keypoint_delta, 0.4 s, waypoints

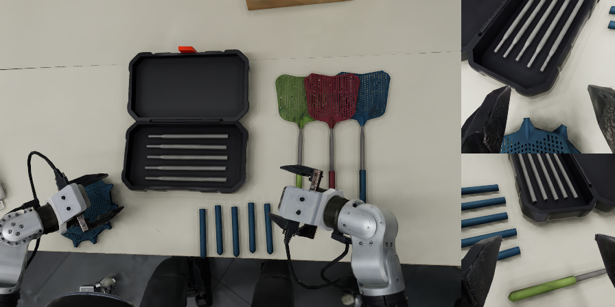R -49 761 108, -78 52 36, 29 -20 93, 78. L -366 780 117, 68 60 43, 43 16 -89, 64. Camera 864, -17 96 23, 98 17 0

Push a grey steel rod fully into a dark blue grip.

R487478507549542488482526445 L546462581436547481492559420
